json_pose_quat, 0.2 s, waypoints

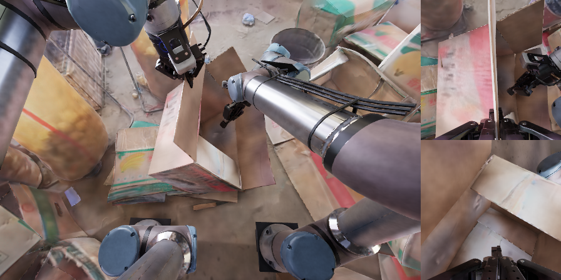R 429 -33 350, -50 56 -66, -41 52 75, 0. L 435 78 570, 0 -19 -98, -3 -98 19, 5. Camera 82 0 945, 42 3 -91, 3 -100 -1
{"right": {"position": [0.429, -0.033, 0.350], "rotation": [0.156, 0.310, -0.857, -0.380], "gripper": 0.000}, "left": {"position": [0.435, 0.078, 0.570], "rotation": [0.095, 0.995, -0.016, 0.002], "gripper": 0.005}}

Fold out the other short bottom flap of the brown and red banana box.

{"right": {"position": [0.416, -0.028, 0.342], "rotation": [0.183, 0.308, -0.834, -0.419]}, "left": {"position": [0.434, 0.077, 0.570], "rotation": [0.089, 0.996, -0.013, 0.000], "gripper": 0.000}}
